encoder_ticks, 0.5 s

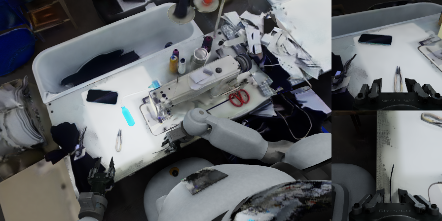R joints -72 68 -7 108 -42 -35 -69, 240 15 13, 0 47 -88, 100 -3 -1, 26. L joints 17 0 96 -126 -54 -21 -30, 297 247 133, 73 -34 -60, -42 -91 0, 45. Camera 126 62 1015, 27 -13 -95, -45 -89 0
1231,2819,1964,3272,1572,1652,1266,26,2241,2043,3138,616,1436,1808,1704,45

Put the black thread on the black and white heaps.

1213,2847,1992,3267,1532,1680,1243,25,2241,2043,3138,616,1436,1808,1704,46
